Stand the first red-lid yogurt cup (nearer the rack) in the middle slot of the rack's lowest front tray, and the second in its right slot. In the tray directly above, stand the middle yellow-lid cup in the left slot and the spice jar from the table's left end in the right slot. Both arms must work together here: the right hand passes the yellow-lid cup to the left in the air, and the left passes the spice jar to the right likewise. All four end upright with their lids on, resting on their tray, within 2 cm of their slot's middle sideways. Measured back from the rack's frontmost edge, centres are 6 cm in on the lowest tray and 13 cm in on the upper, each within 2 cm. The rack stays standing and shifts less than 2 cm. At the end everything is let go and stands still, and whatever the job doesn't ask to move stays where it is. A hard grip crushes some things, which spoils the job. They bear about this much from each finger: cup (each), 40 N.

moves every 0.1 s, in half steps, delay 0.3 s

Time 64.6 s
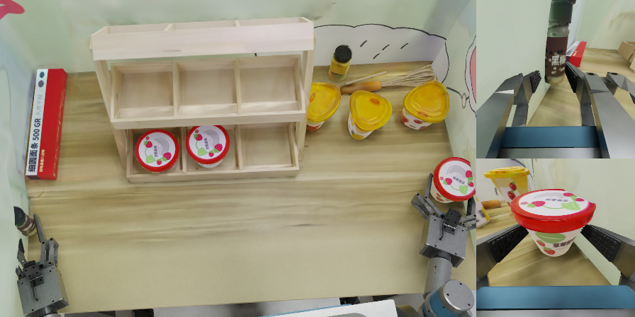C571 R627809343534539585593500463092e625744199 L383806318461526588592500540041e459743185

R502502504
R502502504
R502502504
hold
hold
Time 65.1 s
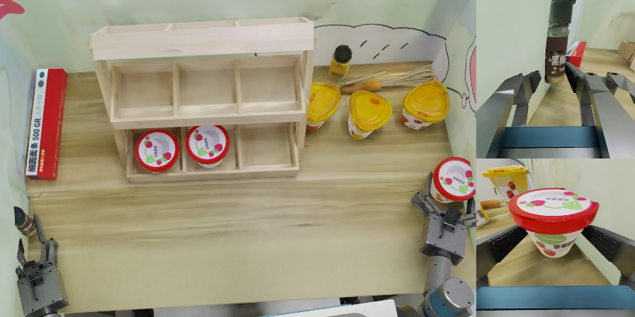C571 R627810344534539585593500462092e625745200 L383806318461526588592500540041e459743185

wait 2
R500500500500500500495
R500500500500500500495
R500500500500500500489
R500500500500500500489
R500500500500500500489
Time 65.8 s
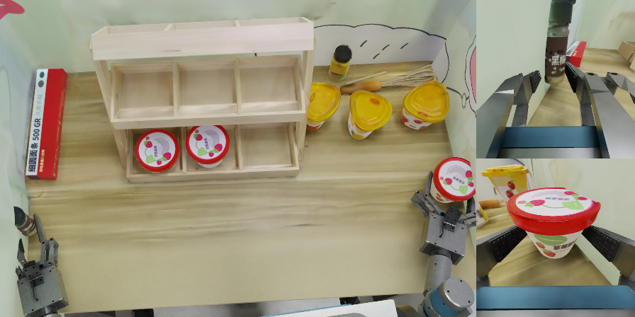C571 R627810345534539585593500462090e625745200 L383806318461526588592500540041e459743185

R500500500500500500489
R500500500500500500489
R500500500500500500489
R500500500500500500495
R500500500500500500495
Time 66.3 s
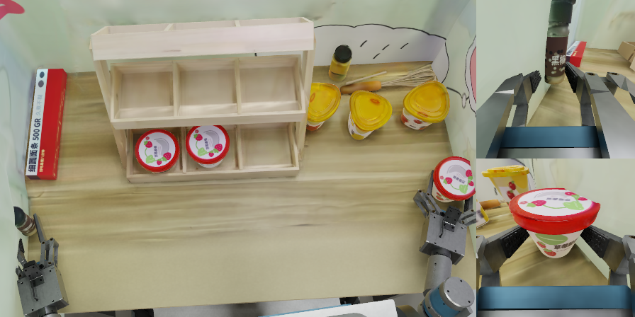C571 R627810345534539585593500463081e625745200 L383806318461526588592500540041e459743185

R498490494500500500495
R495480488500500500505
R495476486
R495476486
R493478486
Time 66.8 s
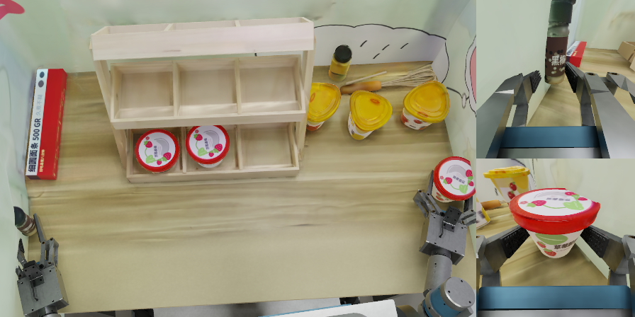C571 R626809344534540585593501463081e625745200 L383806318461526588592500540041e459743185

R493478486
R497486492
R498496498
R500500500
hold
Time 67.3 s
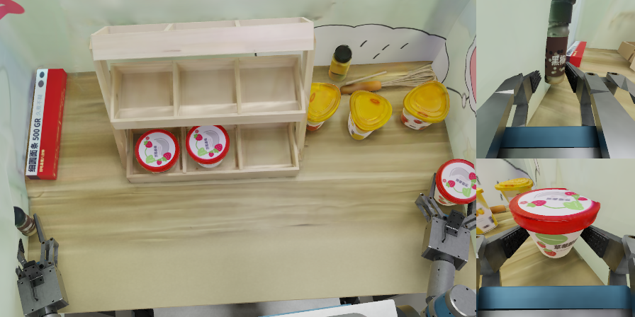C571 R625803341534539585593500463081e625742196 L383806318461526588592500540041e459743185

hold
R466506506498498502500e484510505
R374520522496488508500e446530523
R265516545495474514500e409548542
R190484560497462514500e386552559
R167440561503458514500e382544567
R209414546509462513500e400528562
